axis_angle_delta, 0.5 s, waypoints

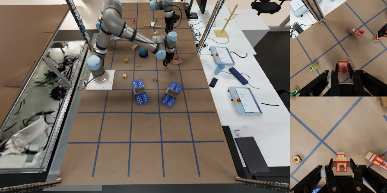R 652 -239 72, 0 -1 -100, 72 69 -1, 54. L 685 46 207, 20 -13 -97, -58 -81 -1, 31. Camera 434 -1131 991, -1 49 -87, 100 -1 -1

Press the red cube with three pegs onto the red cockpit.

right position: -0.2 0.0 -0.8; rotation: 0.33 0.38 -0.86 0.1; gripper: 1.4
left position: -0.1 0.0 0.0; rotation: -0.45 0.46 0.77 0.6; gripper: 0.0
